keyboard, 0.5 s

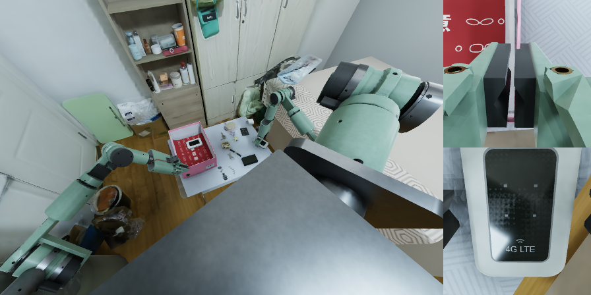R 245 773 577, 0 100 0, 66 0 75, 70. L -187 684 346, 53 82 22, 39 0 -92, 3. Base. Head -38 55. Camera 787, 0 82 57, 100 0 0

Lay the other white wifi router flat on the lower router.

R> f1 s1 x14 L> x3
